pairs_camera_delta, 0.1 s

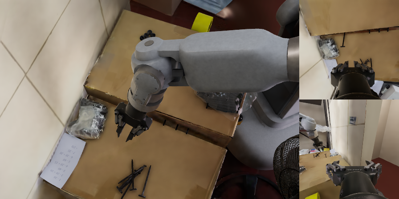R 17 -404 1009, -74 67 -2, -64 -70 30, 102. L -68 98 921, -29 56 78, 87 49 -3, 21. Camera 961, 0 -40 -92

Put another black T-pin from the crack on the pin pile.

L: position x=-10 y=-33 z=+13 rotation rx=-3.5 ry=+0.1 rz=+1.0 grip=+1
